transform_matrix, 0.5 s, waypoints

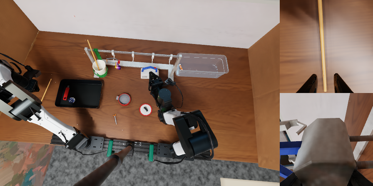R 383 -77 166, 91 40 -12, -12 -2 -99, 41. L 260 584 95, 1 0 -100, -11 -99 0, 18. Camera 17 -44 871, 34 2 -94, 10 -100 1
right matrix: 0.402 -0.125 0.907 0.383 -0.915 -0.022 0.403 -0.077 -0.031 -0.992 -0.123 0.166; gripper: 0.041
left matrix: 0.994 -0.108 0.011 0.260 -0.108 -0.994 0.004 0.584 0.010 -0.005 -1.000 0.095; gripper: 0.018

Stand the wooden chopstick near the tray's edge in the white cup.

right matrix: 0.354 -0.116 0.928 0.389 -0.934 0.002 0.357 -0.084 -0.043 -0.993 -0.108 0.170; gripper: 0.000
left matrix: 0.997 -0.079 -0.004 0.256 -0.079 -0.997 0.007 0.594 -0.005 -0.007 -1.000 0.087
